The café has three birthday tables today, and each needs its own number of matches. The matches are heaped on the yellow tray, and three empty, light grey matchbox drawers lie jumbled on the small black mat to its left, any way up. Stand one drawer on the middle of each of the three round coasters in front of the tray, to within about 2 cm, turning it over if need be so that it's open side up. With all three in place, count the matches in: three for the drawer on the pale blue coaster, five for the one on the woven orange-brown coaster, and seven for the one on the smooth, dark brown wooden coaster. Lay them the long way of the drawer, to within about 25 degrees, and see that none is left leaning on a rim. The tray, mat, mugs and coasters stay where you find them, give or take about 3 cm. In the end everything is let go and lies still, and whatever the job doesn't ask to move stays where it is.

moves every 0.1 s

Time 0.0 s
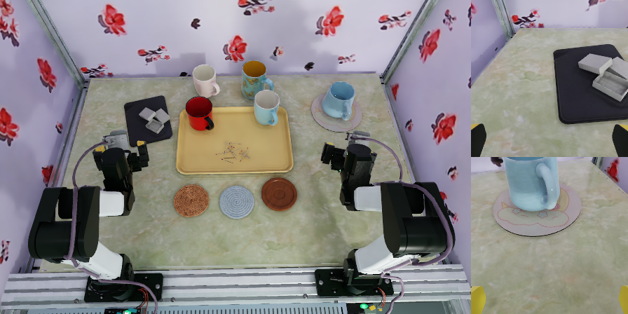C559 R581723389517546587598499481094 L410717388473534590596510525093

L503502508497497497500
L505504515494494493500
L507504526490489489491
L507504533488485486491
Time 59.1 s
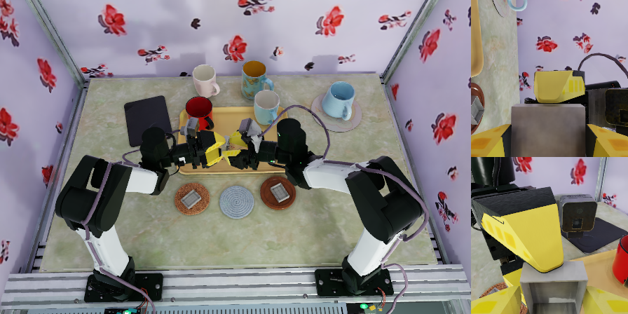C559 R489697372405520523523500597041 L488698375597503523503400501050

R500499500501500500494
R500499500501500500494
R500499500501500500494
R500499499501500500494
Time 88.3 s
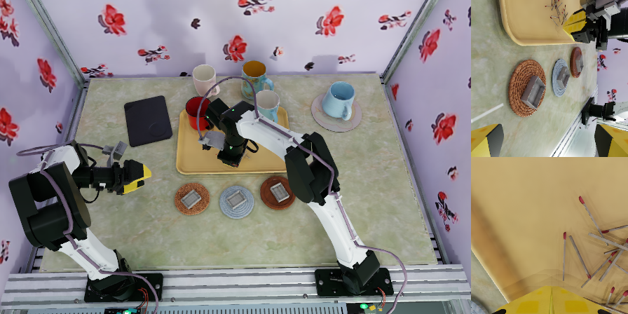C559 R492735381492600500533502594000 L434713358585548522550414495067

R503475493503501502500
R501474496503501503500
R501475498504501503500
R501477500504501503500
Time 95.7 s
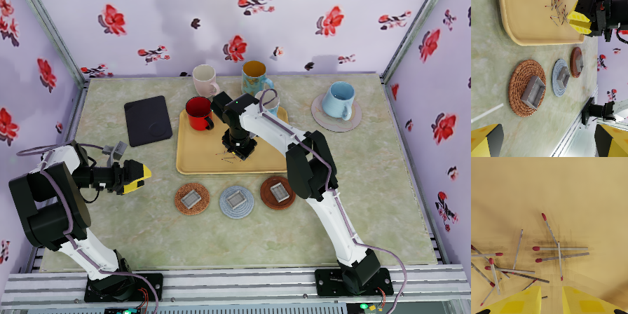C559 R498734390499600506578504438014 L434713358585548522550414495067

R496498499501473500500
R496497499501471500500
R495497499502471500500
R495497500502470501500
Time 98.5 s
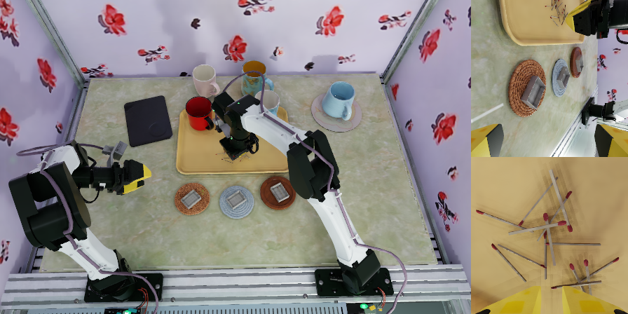C559 R496734388495600504580502559014 L434713358585548522550414495067

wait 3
R498500499
R495501498
R493501497
R493504497499502500500
R493506498
R493506497
R493506498
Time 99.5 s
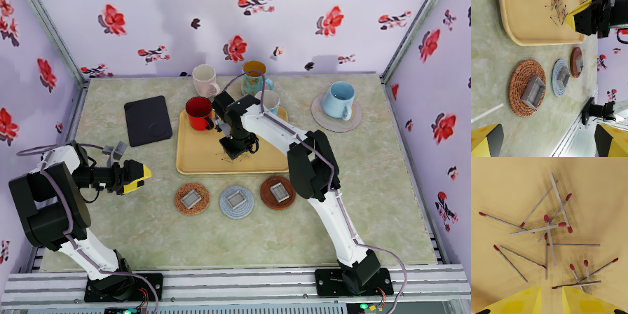C559 R496734389494600504581502559014 L434713358585548522550414495067

R494506498
R494506498
R493506498
R494506498
R494506498
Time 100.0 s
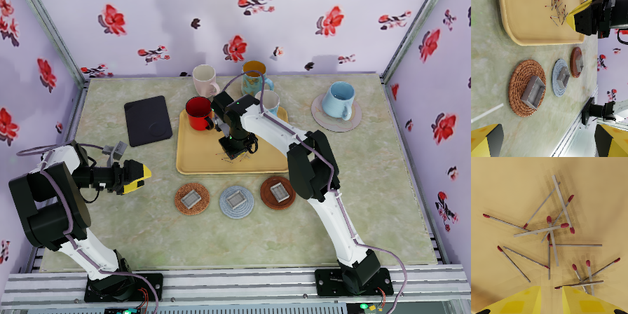C559 R495734388494600505581502558014 L434713358585548522550414495067

R496507498
R498508499
R501509499
R502509499
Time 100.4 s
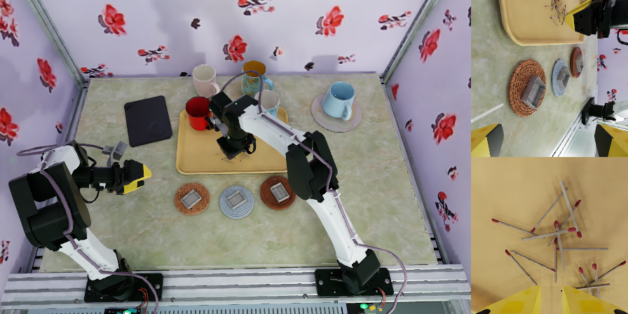C559 R494734388493600505582503558014 L434713358585548522550414495067

R502507498
R502504499
R502502499
hold
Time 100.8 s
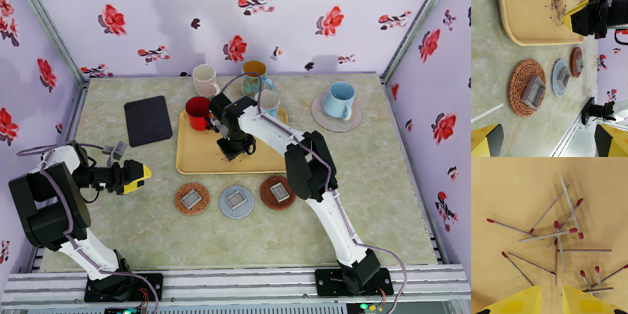C559 R494735388494600504582502558014 L434713358585548522550414495067

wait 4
R503501501
R505501502
R505501501
R504501500
R503501500
R503501500
R503501500
R503501500
R503501500
R503501500
R502500501
R502499501
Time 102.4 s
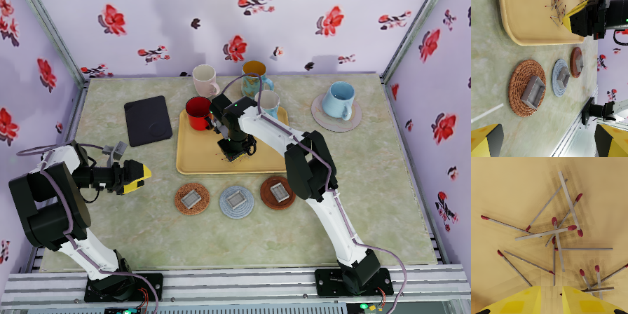C559 R495736388495600503582502558014 L434713358585548522550414495067

R500498501
hold
R499498501
R499498501
R499498501501501500494
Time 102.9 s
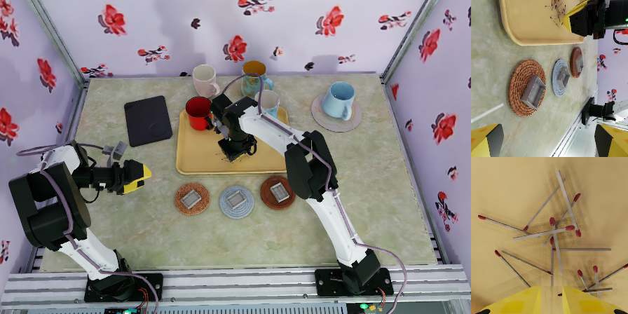C559 R495736388495600503581502558013 L434713358585548522550414495067

R499498501501501500494
R499498500
R499498500
R500498500
R500498500
R500502499500500499500
R501505499499500499500
R502509499498501498500
R502513498497501498500
R502512498497500498500
R501512498498500498500
R502512498498500498500
R502512498498500498500
R502512498497500498500
R502512498498500498500
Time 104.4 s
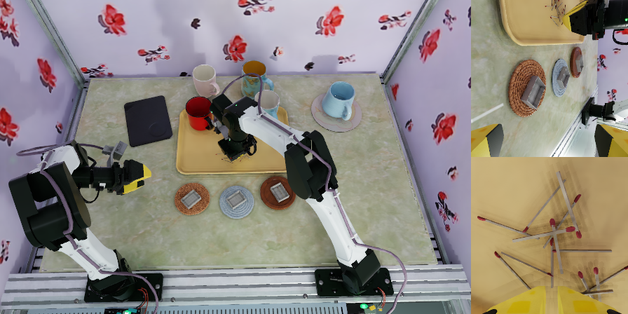C559 R495737388495600503581502558008 L434713358585548522550414495067

R502511498498500498492
R501507499499500499492
R500502499
R500501500
R499493501501500500500
R499486502502501502500
R499478502504501503500
R500470502505500504500
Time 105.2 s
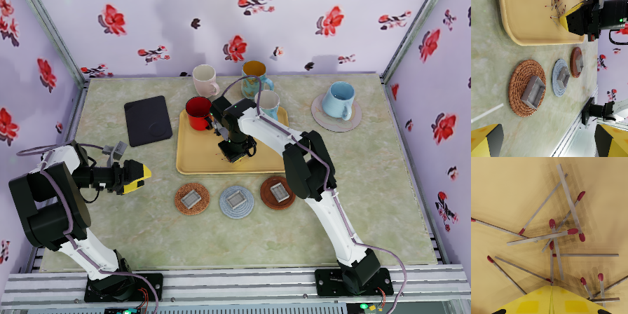C559 R495739388496600502581502558000 L434713358585548522550414495067

R507469494503500502500
R512468489
R515467487502500501500
R509467494504500502500
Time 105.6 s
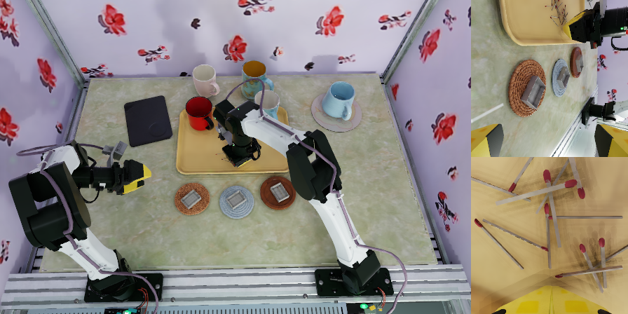C559 R499738383499600499582502558000 L434713358585548522550414495067

R506467499504500503500
R507470497504500503500
R509472495503500502500
R509471496503500502500
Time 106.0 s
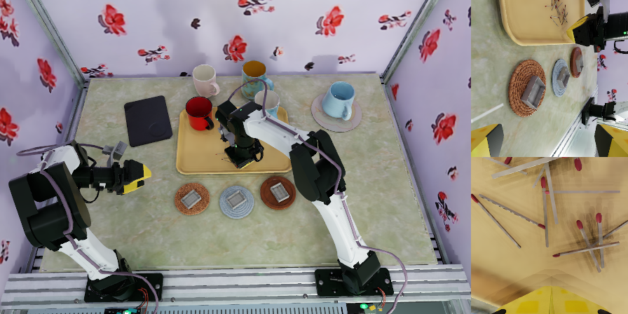C559 R501737381499600498582502558000 L434713358585548522550414495067

R507471499504501503500
R508471498504501503500
R509472497503500502500
R506472499504500503500
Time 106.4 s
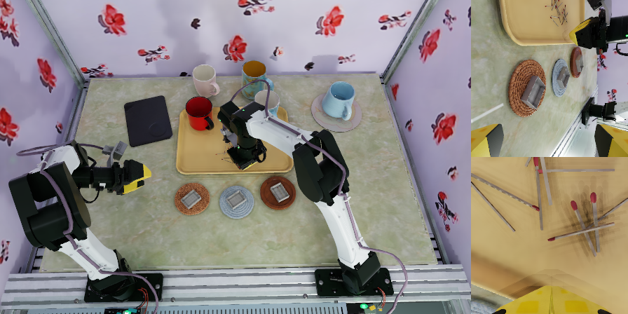C559 R503736379500600497582502557000 L434713358585548522550414495067

R504473501504500503500
R503474501504500503500
R502474503504500503500
R502474503504500503500
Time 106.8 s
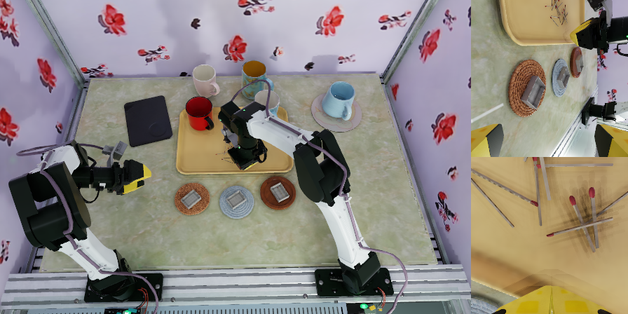C559 R504735379500600497582502557000 L434713358585548522550414495067

R502474503504500503500
R502476502504500503500
R502483501503499502500
R502492498
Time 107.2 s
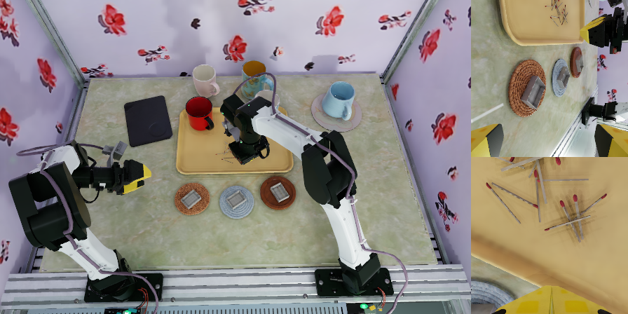C559 R503728380496600502582502557000 L434713358585548522550414495067

R502502497
R503506497
R502505498
R501504499
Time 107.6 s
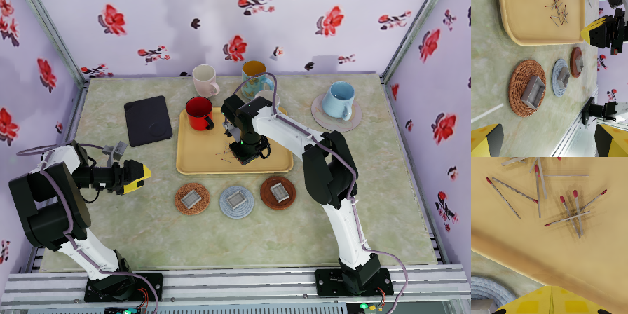C559 R504728380497600501582502558000 L434713358585548522550414495067

R500504499
R500503500
R500503500
R500503500
R500503500
R500502500
R500502500
R499502500
R499502500
R499502500
R500502500
R495502502500493500500
R491502504501485501500
R487502507502478502500
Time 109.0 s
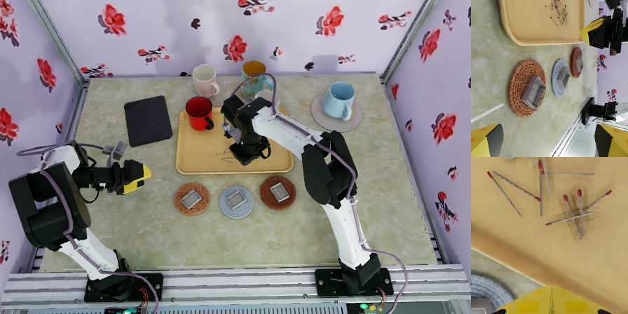C559 R504729379497600500577502563000 L434713358585548522550414495067

R483500511504474503500
R481497514505472505500
R480496516505471506500
R478496517505470507500
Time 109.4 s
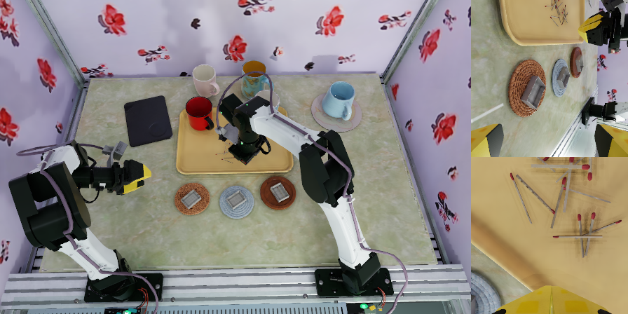C559 R502729381496600501559501581000 L434713358585548522550414495067

R477497517505470507500
R477498516505470507500
R477497515505470507500
R477497516505469508518
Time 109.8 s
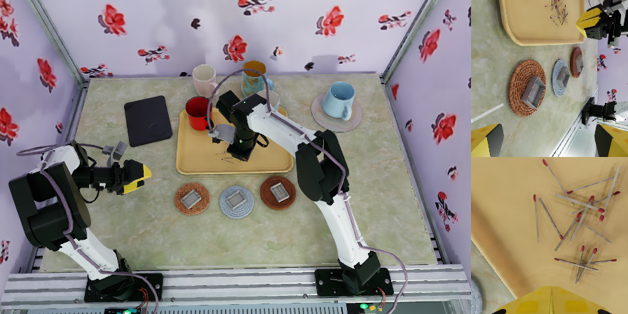C559 R499730384493600502534500594002 L434713358585548522550414495067

R477497515505469508518
R477497515505469508513
R478497515505470508500
R481501513503476507500
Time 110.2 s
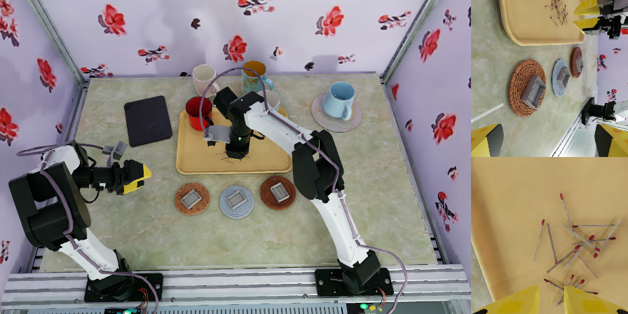C559 R495730387488599503506497600017 L434713358585548522550414495067

R486504509501483505500
R489507505499488504500
R491507502498491503500
R492506502498493503500
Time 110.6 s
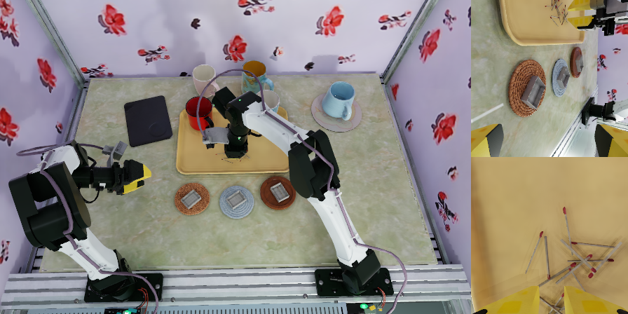C559 R493733389487599502494497600017 L434713358585548522550414495067

R492506502498494503500
R493504502499495503500
R493502502499497503500
R493499501499498503500
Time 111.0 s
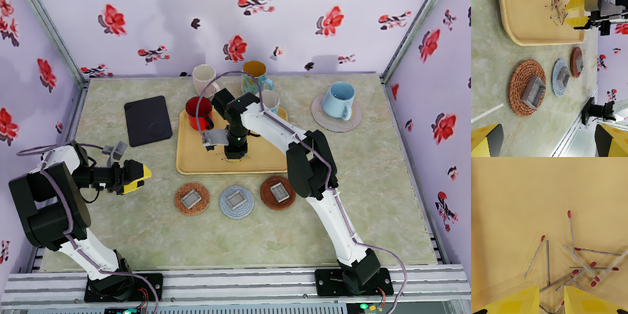C559 R493734389488599501490498599017 L434713358585548522550414495067

R494499502499499504500
R494499501499499504500
R494499501499499503500
R494499502499499503500
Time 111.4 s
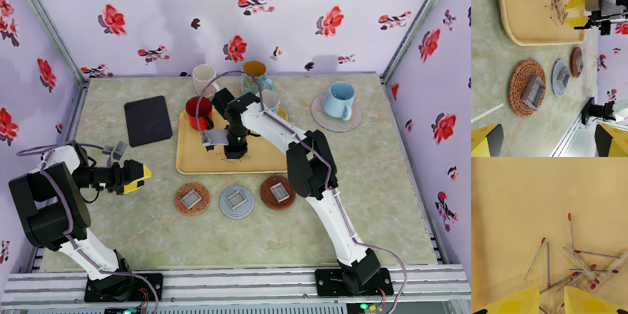C559 R492734389486599500489498599017 L434713358585548522550414495067

R495499502
hold
hold
hold
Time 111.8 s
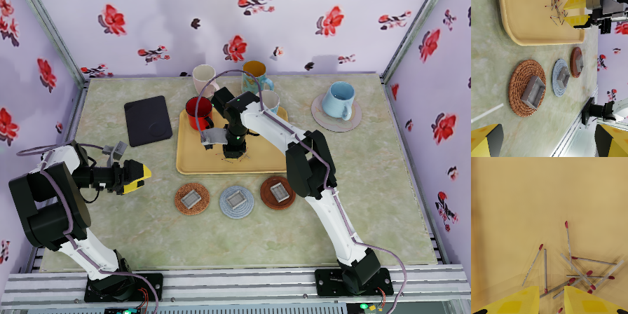C559 R491734389484599499489499599017 L434713358585548522550414495067

hold
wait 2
R499505498500499499500
R498509496499498499500
R499512496499498498500
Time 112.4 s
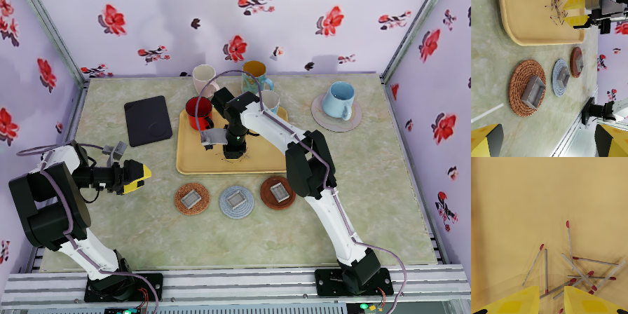C559 R491734389485599499488499599017 L434713358585548522550414495067

R499515496498498498500
R499516495498499498500
R500516495498499498500
R499511496
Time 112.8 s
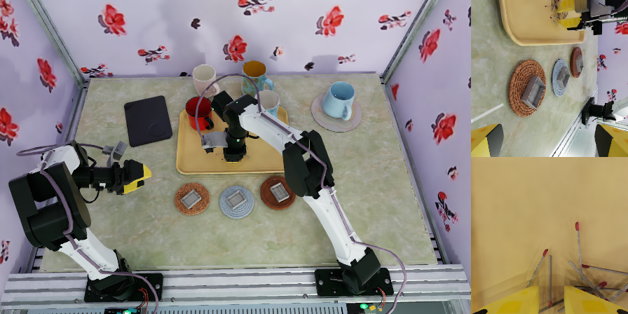C559 R492738388487599496488502599017 L434713358585548522550414495067

R499508497
R498507497
R498506497
R498506497
R499506498
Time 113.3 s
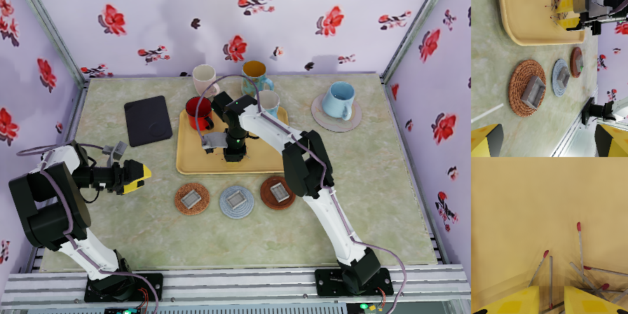C559 R492739388487599496488502599017 L434713358585548522550414495067

R500505499500500499483
R500503499500500499483
R500503498499500499495
R501502498
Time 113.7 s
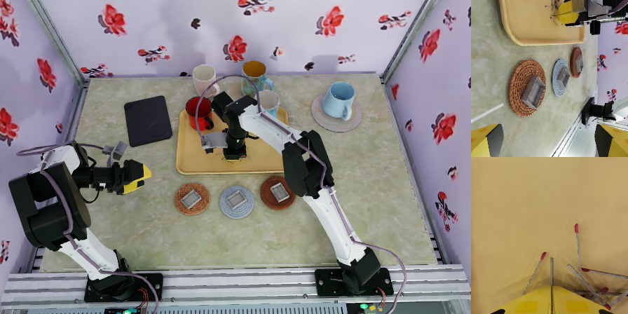C559 R492739389486599497488502599001 L434713358585548522550414495067

R500495499501500500500
R499489500502500501500
R498480501503500502500
R497472502505500503500
R502470495504500502500
R507468489502500501500
R509467485
R507466488502500501500
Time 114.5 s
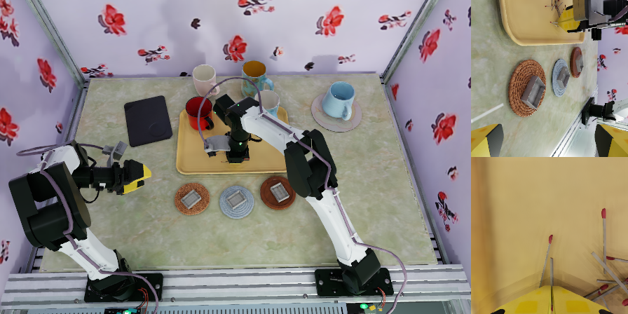C559 R495739384489599494488505599001 L434713358585548522550414495067

R505465491503500502500
R502465495504500503500
R503465494504500503500
R502464495505500503500
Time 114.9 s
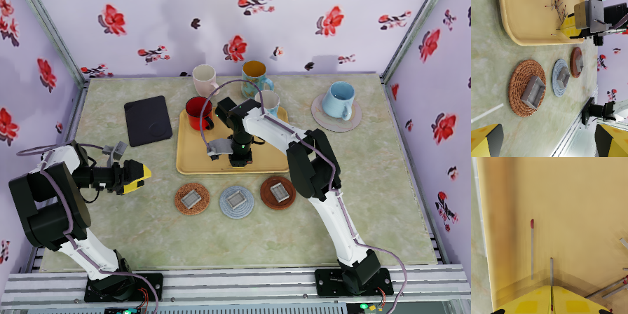C559 R497738381491599491488508599001 L434713358585548522550414495067

R501464495505500503500
R501464496505500503500
R499466499505500503500
R498467501505500504500
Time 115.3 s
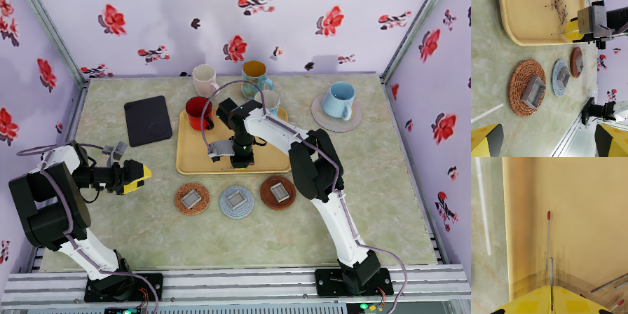C559 R498737379491599491487508599001 L434713358585548522550414495067

R498468502505500504500
R498468502505500504500
R498468502505500504500
R498468502505500504500
R498471502505500503500
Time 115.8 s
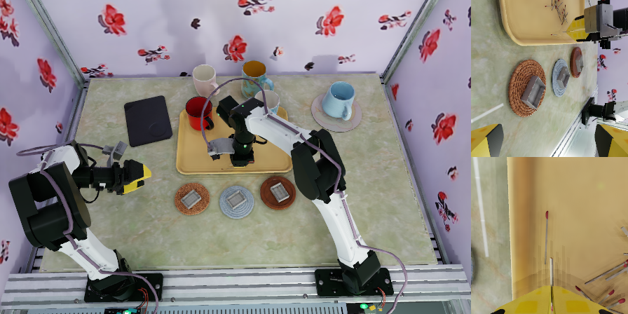C559 R498733380489599493487505599001 L434713358585548522550414495067

R499479501503500502500
R500490499
hold
hold
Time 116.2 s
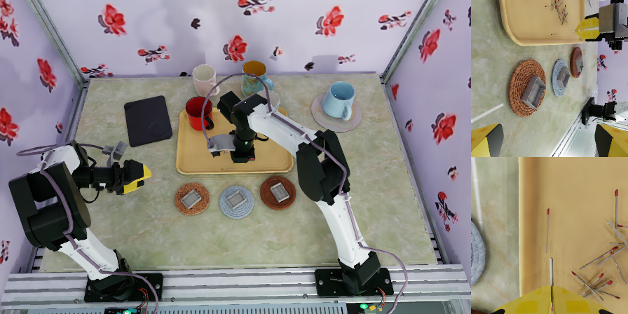C559 R498729380488599495487504599001 L434713358585548522550414495067

hold
R499500502
R499500502
R499500502
R499500502
R499500502
R499500502
R499501502
